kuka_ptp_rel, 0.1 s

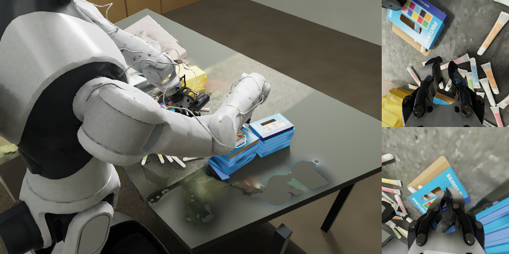R joints -31 -87 53 -40 -50 -8 68, 564 -64 28, 18 34 -92, 45 -86 -23, 0. L joints 13 -57 13 -89 42 -12 -32, 440 47 45, 27 -43 -86, -96 -12 -24, 12. Camera -187 -634 844, 50 55 -67, 74 -67 0

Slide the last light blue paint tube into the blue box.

R: PTP_REL {A1 0.26, A2 -0.31, A3 -0.09, A4 0.97, A5 -0.11, A6 -0.17, A7 -0.29}
L: PTP_REL {A1 0.93, A2 1.16, A3 -0.01, A4 -2.76, A5 0.25, A6 2.96, A7 -1.52}
